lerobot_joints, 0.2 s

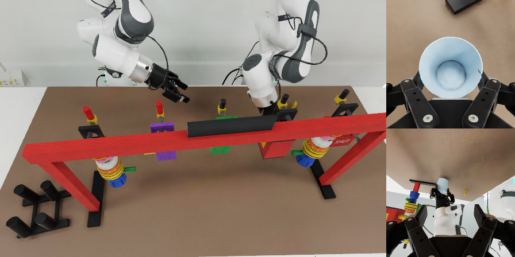R joints 5 -14 20 -137 75 128 61, 424 -33 231, 5 80 -60, -98 -7 -17, 81. L joints -62 -5 38 -141 46 130 63, 480 341 68, 22 46 -86, 90 -43 0, 74. Camera 1047 -42 876, -58 3 -81, 3 100 2
{"right_j1.pos": 5.3, "right_j2.pos": -14.5, "right_j3.pos": 20.2, "right_j4.pos": -137.0, "right_j5.pos": 74.5, "right_j6.pos": 128.1, "right_j7.pos": 60.7, "right_grip.pos": 92, "left_j1.pos": -62.1, "left_j2.pos": -4.9, "left_j3.pos": 38.2, "left_j4.pos": -140.5, "left_j5.pos": 45.9, "left_j6.pos": 130.2, "left_j7.pos": 62.6, "left_grip.pos": 85}

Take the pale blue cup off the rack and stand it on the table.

{"right_j1.pos": 5.3, "right_j2.pos": -14.5, "right_j3.pos": 20.2, "right_j4.pos": -137.0, "right_j5.pos": 74.5, "right_j6.pos": 128.1, "right_j7.pos": 60.7, "right_grip.pos": 93, "left_j1.pos": -61.7, "left_j2.pos": -1.5, "left_j3.pos": 38.5, "left_j4.pos": -140.0, "left_j5.pos": 48.1, "left_j6.pos": 131.8, "left_j7.pos": 61.2, "left_grip.pos": 39}
